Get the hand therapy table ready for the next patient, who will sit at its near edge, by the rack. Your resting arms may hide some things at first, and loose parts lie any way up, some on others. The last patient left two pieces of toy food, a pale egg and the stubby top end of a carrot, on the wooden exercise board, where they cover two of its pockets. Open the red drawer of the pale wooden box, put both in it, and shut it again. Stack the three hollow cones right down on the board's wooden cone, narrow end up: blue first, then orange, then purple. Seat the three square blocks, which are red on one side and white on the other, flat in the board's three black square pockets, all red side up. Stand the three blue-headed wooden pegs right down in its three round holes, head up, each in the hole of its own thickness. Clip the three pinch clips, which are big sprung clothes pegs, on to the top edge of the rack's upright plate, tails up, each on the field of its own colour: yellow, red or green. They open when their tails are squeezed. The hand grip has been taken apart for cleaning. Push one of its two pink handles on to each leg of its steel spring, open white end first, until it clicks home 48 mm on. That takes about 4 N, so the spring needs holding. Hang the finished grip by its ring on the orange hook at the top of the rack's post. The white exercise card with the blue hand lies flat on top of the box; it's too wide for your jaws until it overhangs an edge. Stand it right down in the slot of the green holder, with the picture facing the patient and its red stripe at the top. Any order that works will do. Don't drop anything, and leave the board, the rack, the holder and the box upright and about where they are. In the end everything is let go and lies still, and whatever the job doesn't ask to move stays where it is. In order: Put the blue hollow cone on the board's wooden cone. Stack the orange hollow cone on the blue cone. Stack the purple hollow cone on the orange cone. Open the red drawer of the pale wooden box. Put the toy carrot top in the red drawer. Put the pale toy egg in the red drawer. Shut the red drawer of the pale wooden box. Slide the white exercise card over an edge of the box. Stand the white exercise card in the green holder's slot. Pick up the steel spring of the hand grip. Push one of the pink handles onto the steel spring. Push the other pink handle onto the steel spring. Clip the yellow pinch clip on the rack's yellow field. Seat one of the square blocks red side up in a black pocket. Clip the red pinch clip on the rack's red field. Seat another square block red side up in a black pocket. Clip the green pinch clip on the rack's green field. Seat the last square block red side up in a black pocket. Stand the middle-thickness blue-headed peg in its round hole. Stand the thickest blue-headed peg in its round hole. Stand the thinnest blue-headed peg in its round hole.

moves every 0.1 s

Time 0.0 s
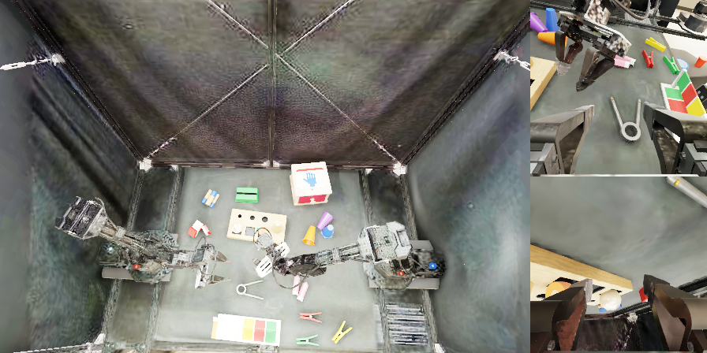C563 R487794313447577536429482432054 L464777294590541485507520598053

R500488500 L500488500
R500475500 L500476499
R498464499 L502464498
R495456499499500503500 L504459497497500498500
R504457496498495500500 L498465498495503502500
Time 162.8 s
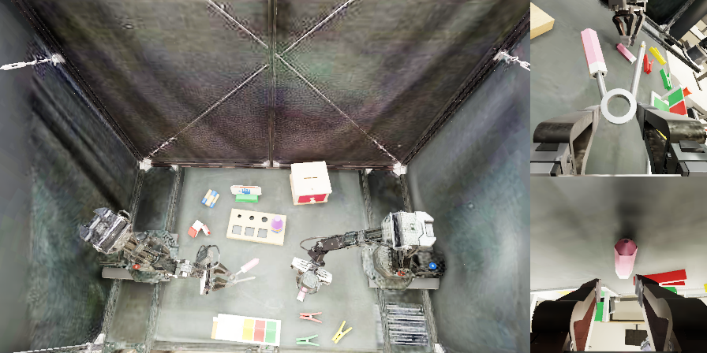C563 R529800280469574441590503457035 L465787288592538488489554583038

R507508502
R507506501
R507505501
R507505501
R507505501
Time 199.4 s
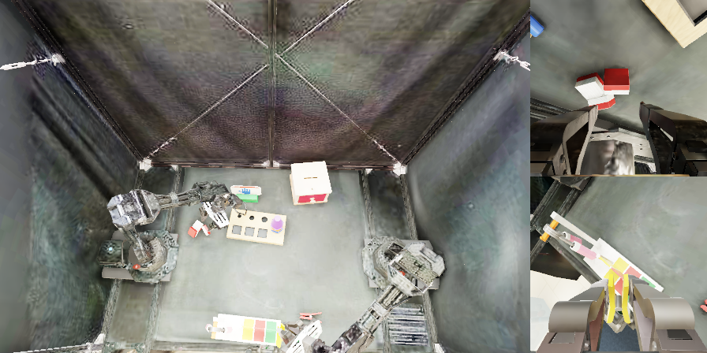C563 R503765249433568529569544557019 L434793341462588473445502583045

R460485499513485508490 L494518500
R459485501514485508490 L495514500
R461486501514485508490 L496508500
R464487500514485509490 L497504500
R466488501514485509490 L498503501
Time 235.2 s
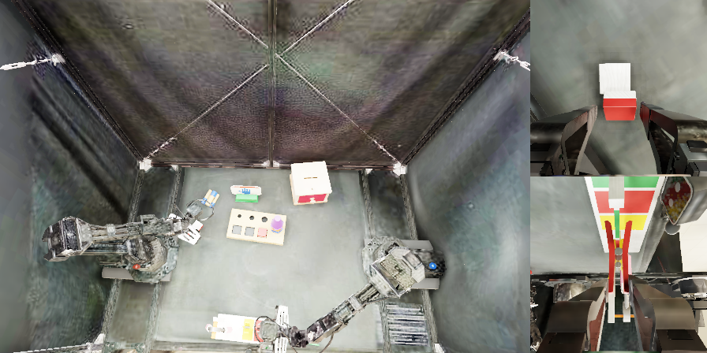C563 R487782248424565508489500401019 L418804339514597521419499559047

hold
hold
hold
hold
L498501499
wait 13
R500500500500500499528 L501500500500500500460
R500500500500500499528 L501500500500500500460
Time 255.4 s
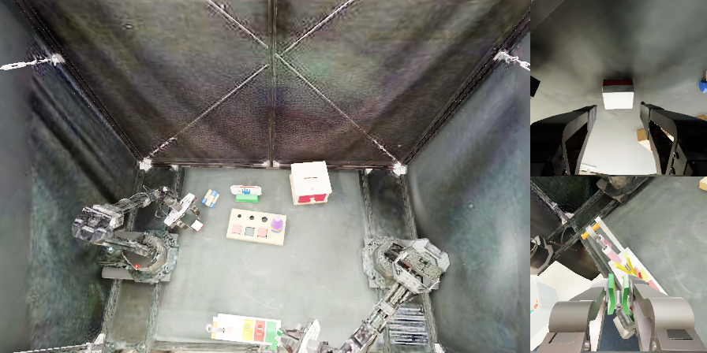C563 R502757245419555522549543576019 L422802346540587473440503420046

R487505503516484500490
R487506503516485500490
R489507503516485500490
R490507503516485500490
R491507503515484501490
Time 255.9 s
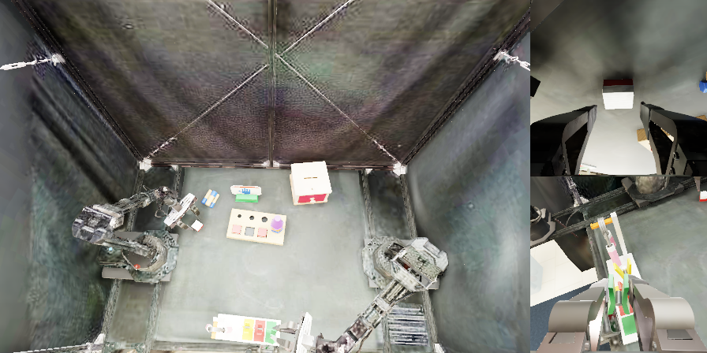C563 R498760245415551515529521593019 L422802346540587473440503420046

R492509504516484501490
R494512504514486501490
R496513504512489501490
R497511503509491500490
R498512504506495500490
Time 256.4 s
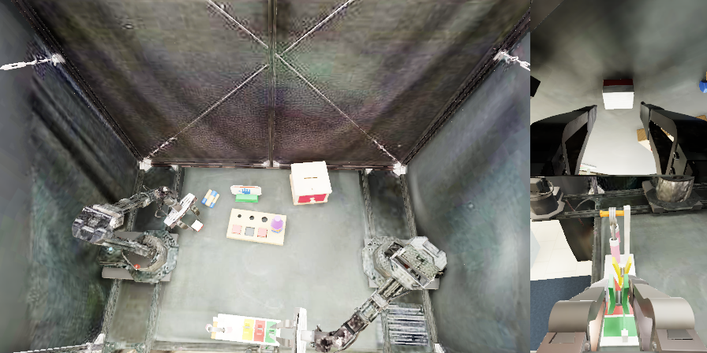C563 R498766246413549507511504599019 L422802346540587473440503420046

R499512504503498500490
R499509503
R499510503
R498508503
R499509502
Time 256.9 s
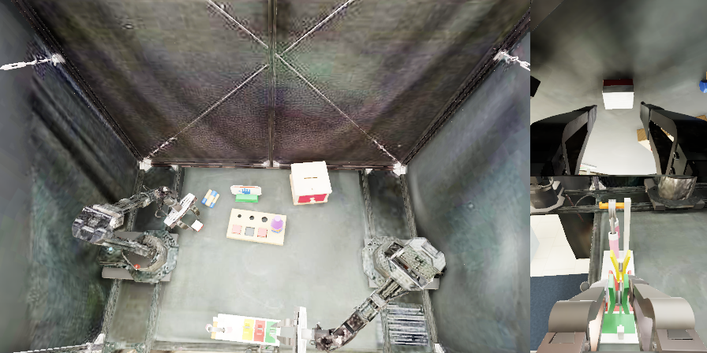C563 R498769247413549507509503600019 L422802346540587473440503420046

R499509502
R499507502
R498504502
R498502501
R498501501
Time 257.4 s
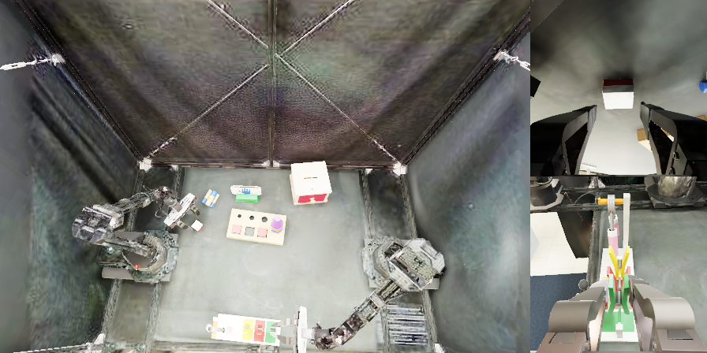C563 R499771247413549507509503600019 L422802346540587473440502420046

R498501501
R497501501
R497501501
R497499501
R498498500
R498498500
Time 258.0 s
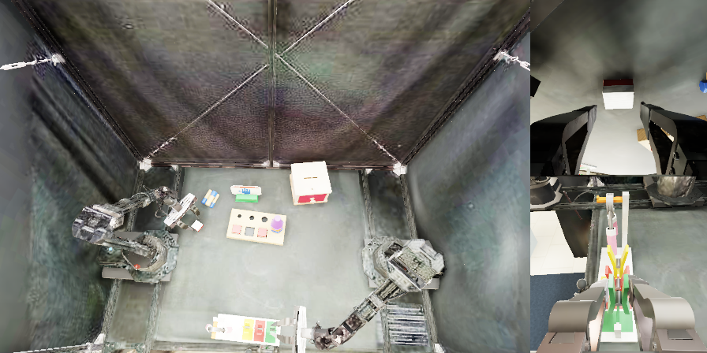C563 R498772248413549507510502600019 L422802346540587473440502420046

R499498499
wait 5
R500503499
R500506500
R500507499
R500508500
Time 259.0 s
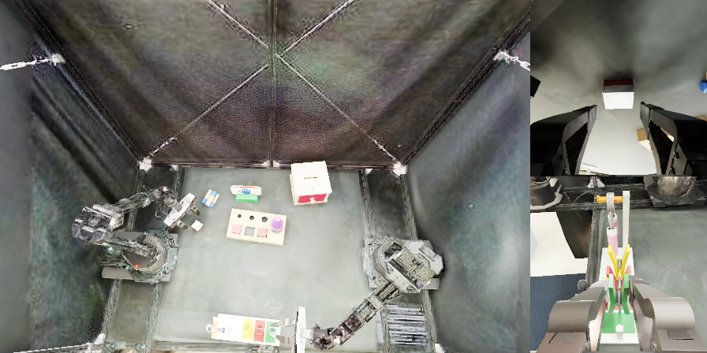C563 R498773247413548507510503599019 L422802346540587473440502420046

R500509501501500499490
R500509501
R501509501
R500509501
R500509502501501499490
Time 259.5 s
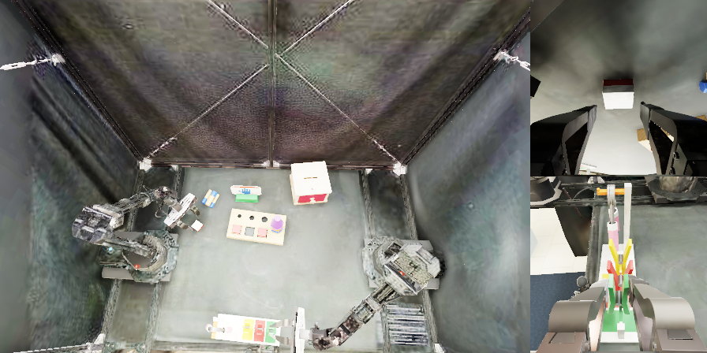C563 R497776247413549507510503599019 L422802346540587473440502420046

R501509501
R501509502502500499490
R500507501
R500508501
R500508501
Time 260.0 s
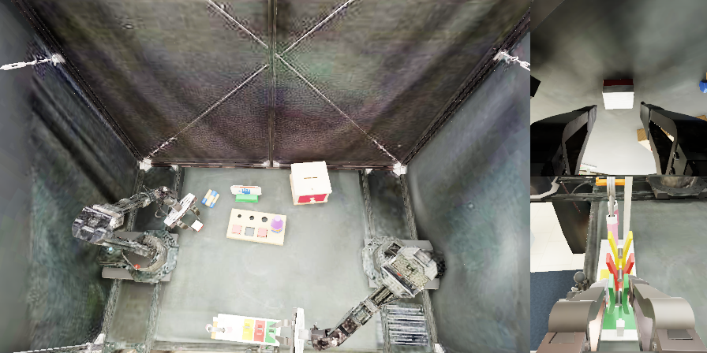C563 R497779247414550508510501599019 L422802346540587473440502420046

R500508502501501499490
R501506502
R501502502
R500500502
hold
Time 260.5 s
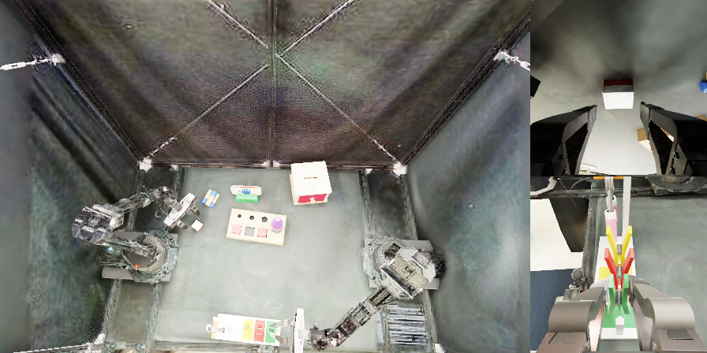C563 R497781247414551509511501599019 L422802346540587473440502420046

hold
L500503500
L501506500499499500500
L500506501
L500506500
L500507500499500500500
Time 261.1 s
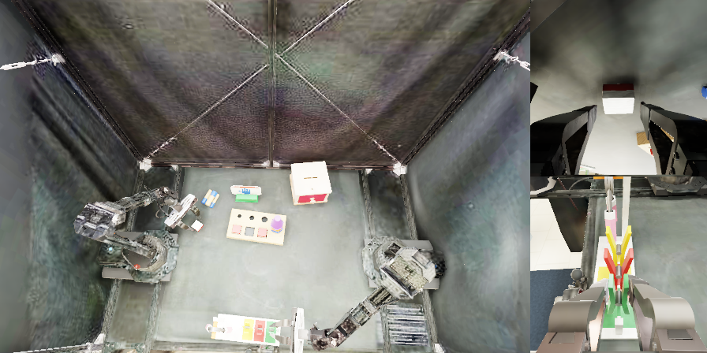C563 R497781247414551509511500599019 L422804346540587472441501419046

L500506500
L500506500
L500507500499500500500
L500506501
L500503500
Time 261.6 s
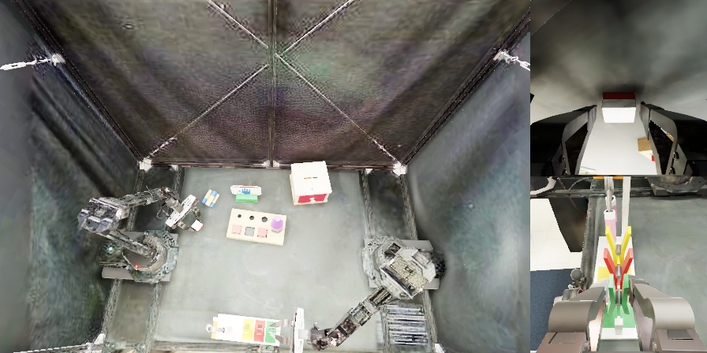C563 R497781247414551509511500599019 L422807346540587471441500419046

hold
hold
hold
R500500500500500500528 L500500500500500500460
R500500500500499500528 L500500500500500500460
R500500500500499500521 L499500500500500500467
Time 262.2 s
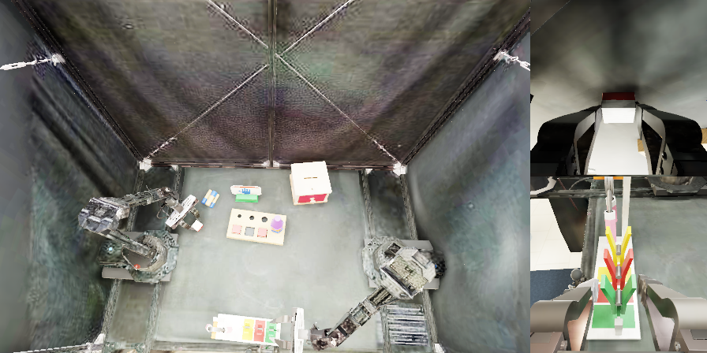C563 R497781247414551509511500599043 L422807346540587471441500419034

R501500499500500500505 L500500500500500500467
L500500500500500500467
hold
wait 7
R500494500 L500495500
R500488499 L500490500
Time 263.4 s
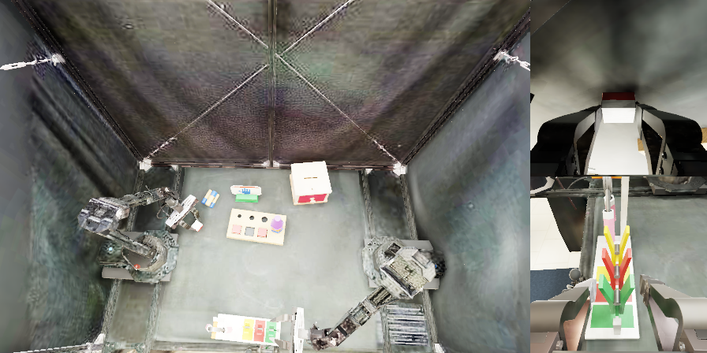C563 R497781248415551510511500599046 L422806346540587470441500419034

R500478499 L500484501
R499469498 L500480502
R498475497 L502480502502504506490
R499486498 L503481504503509513490
R499493497 L506484500504513516490
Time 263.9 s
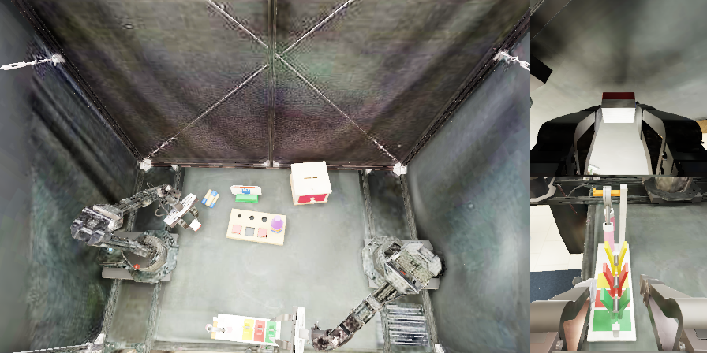C563 R497774248415551510512500599046 L422800344530590468438493422034

R499495498 L508487498505515516490
R499494497 L509489497506515516490
R499494497 L510490497507515516490
R499496498 L511491497508515516490
R500498499 L512493496509515515490
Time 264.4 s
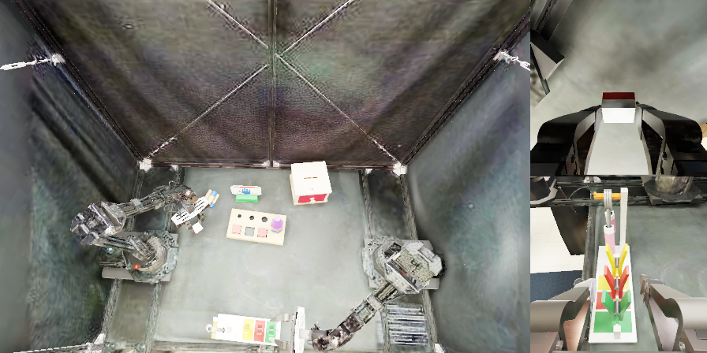C563 R497773248414551510512500599046 L425796340499596472426480435034

L513494495511514514490
L514494494512514514490
L514494494513514513490
L515495494514514512490
L516495494516513510490
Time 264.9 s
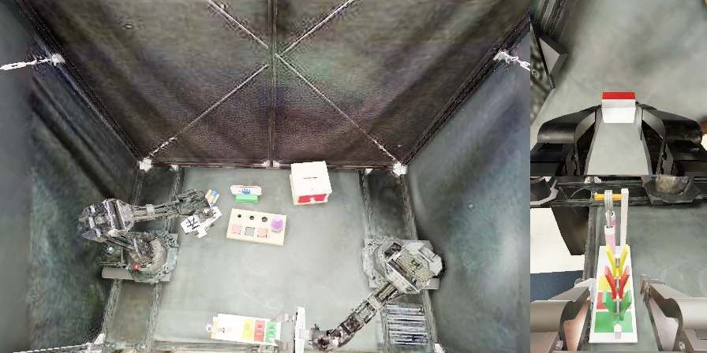C563 R497773247414551510511500599046 L429795336475596491419474447034

L516495494517512509490
L516495495519512508490
L516496494519512507490
L516496494520512506490
L516496495520511504490
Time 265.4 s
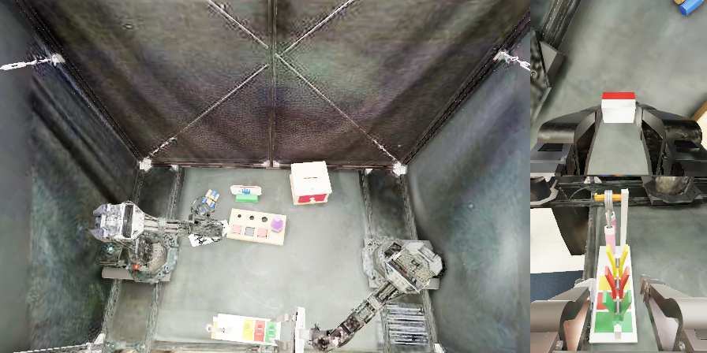C563 R497772247414551510511500599046 L433795331463590522414476454034

L515496495520511503490
L514497495521510502490
L514497496521510501490
L514498496521511501490
L513498497521511500490
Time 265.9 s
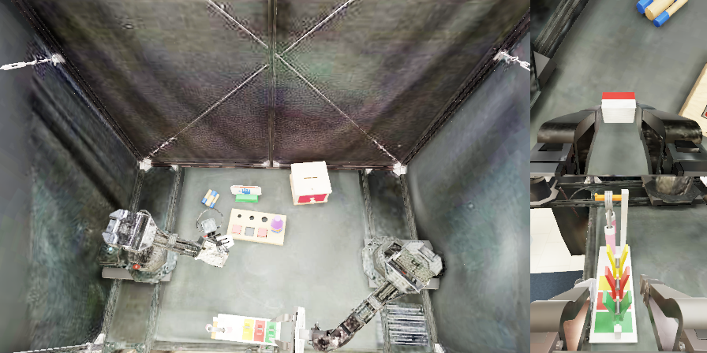C563 R497772247414551510511500599046 L436796329465577553409485461034

L512499497521511499490
L511499498521511498490
L509500499520511498490
L506501500520512499490
L503503501521512500490
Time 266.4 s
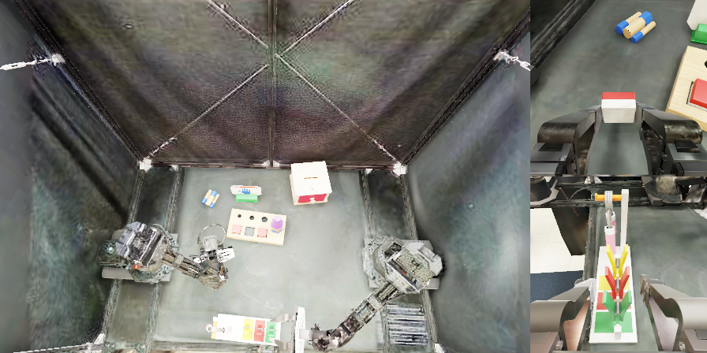C563 R497772247414551510511500599046 L439798328476558578404497473034

L500504501514508500490
L500505501507504500490
L499506502503502500490
L500506501
L500505501
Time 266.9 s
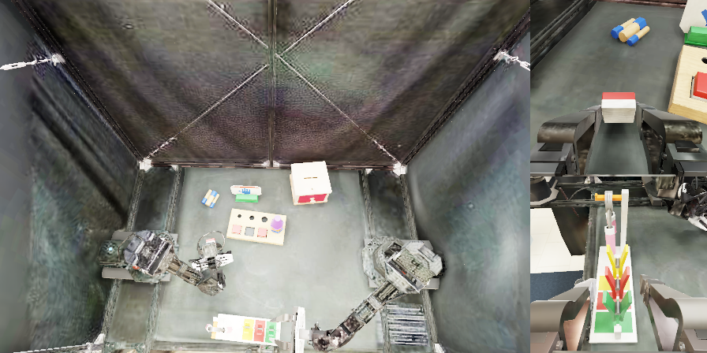C563 R497772247414551510511500599046 L439801328480551584403498478034

L500505500
L500505500
L500502500
hold
hold
